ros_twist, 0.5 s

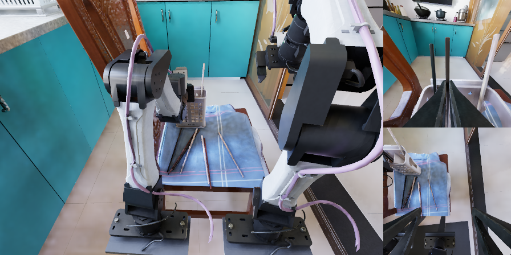R 279 -191 323, 49 0 -87, 1 -100 1, 90. L 501 102 190, 99 1 -10, 1 -100 4, 5. Camera -240 1 556, 78 8 -62, 7 -100 -4

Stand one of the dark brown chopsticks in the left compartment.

right_twist: {linear: {x: 0.000, y: 0.000, z: 0.000}, angular: {x: 0.00, y: 0.00, z: 0.00}}
right_gripper: {position: 0.090}
left_twist: {linear: {x: 0.001, y: -0.001, z: 0.001}, angular: {x: 0.00, y: -0.01, z: 0.01}}
left_gripper: {position: 0.018}
